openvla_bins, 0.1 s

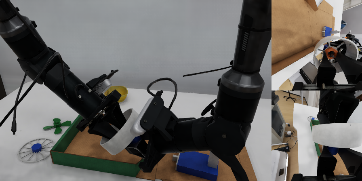R -2 119 507, -70 24 68, 43 -62 66, 34. L -34 94 499, 72 66 20, 65 -54 -53, 35. Camera 435, 0 -89 -45

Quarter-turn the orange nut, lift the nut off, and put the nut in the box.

128 128 128 128 128 128 0 128 128 128 107 109 122 0
